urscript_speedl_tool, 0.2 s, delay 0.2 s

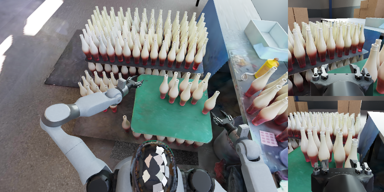R 475 898 495, -17 38 91, 98 0 18, 61. L -15 910 782, 53 33 78, 83 0 -56, 61. Camera 1473, 1 83 56, 100 -2 0

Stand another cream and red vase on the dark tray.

speedl(in_tool([0.052, 0.003, 0.045, -0.17, -0.05, 0.07]), a=5) # right
rq_move(101) # right
speedl(in_tool([0.070, 0.081, 0.028, -0.09, 0.00, 0.04]), a=5) # left
rq_move(101) # left
